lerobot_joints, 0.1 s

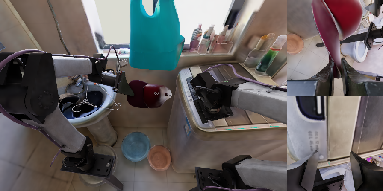R joints 27 71 45 -49 31 8, 221 -251 570, 44 -36 -82, 15 -88 46, 60. L joints 2 91 59 -39 64 20, 289 131 621, 17 -90 -41, -60 -43 68, 12. Camera -107 5 1034, 68 11 -73, 13 -99 -3
{"right_j1.pos": 27.5, "right_j2.pos": 70.8, "right_j3.pos": 45.1, "right_j4.pos": -48.8, "right_j5.pos": 31.5, "right_j6.pos": 8.0, "right_grip.pos": 69, "left_j1.pos": 2.0, "left_j2.pos": 90.7, "left_j3.pos": 59.0, "left_j4.pos": -38.7, "left_j5.pos": 64.4, "left_j6.pos": 20.4, "left_grip.pos": 14}

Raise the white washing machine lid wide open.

{"right_j1.pos": 26.9, "right_j2.pos": 70.4, "right_j3.pos": 44.1, "right_j4.pos": -48.7, "right_j5.pos": 33.6, "right_j6.pos": 7.2, "right_grip.pos": 69, "left_j1.pos": 2.4, "left_j2.pos": 92.9, "left_j3.pos": 59.9, "left_j4.pos": -46.9, "left_j5.pos": 69.0, "left_j6.pos": 24.0, "left_grip.pos": 0}
